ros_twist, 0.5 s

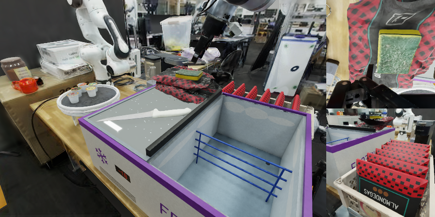R 703 97 395, 33 16 -93, -43 90 0, 88. Camera 258 629 553, 68 -53 -50, -62 -78 -1

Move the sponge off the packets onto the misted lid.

twist: {linear: {x: -0.001, y: 0.001, z: 0.000}, angular: {x: 0.00, y: 0.00, z: 0.00}}
gripper: {position: 0.088}
